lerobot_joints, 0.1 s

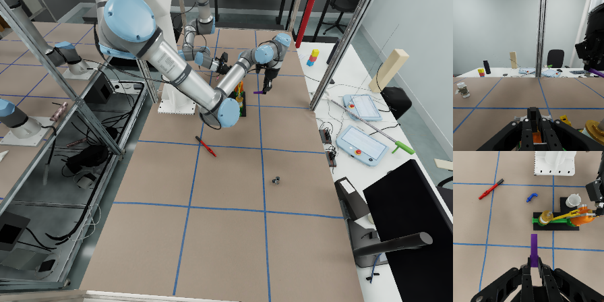R joints 51 -35 82 -112 128 222, 592 -134 238, -12 -1 -99, -2 100 0, 20. L joints -8 -120 -105 -98 -28 -83, 441 92 179, 92 3 -40, 3 -100 0, 15. Camera 402 -1118 1009, -2 56 -83, 100 6 1
{"right_j1.pos": 51.0, "right_j2.pos": -34.7, "right_j3.pos": 82.5, "right_j4.pos": -112.3, "right_j5.pos": 128.0, "right_j6.pos": 222.4, "right_grip.pos": 23, "left_j1.pos": -7.5, "left_j2.pos": -120.2, "left_j3.pos": -104.5, "left_j4.pos": -97.9, "left_j5.pos": -28.0, "left_j6.pos": -82.9, "left_grip.pos": 17}

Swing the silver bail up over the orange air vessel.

{"right_j1.pos": 51.0, "right_j2.pos": -34.7, "right_j3.pos": 82.5, "right_j4.pos": -112.3, "right_j5.pos": 128.0, "right_j6.pos": 222.4, "right_grip.pos": 0, "left_j1.pos": -6.9, "left_j2.pos": -119.9, "left_j3.pos": -104.2, "left_j4.pos": -98.6, "left_j5.pos": -25.8, "left_j6.pos": -83.4, "left_grip.pos": 0}
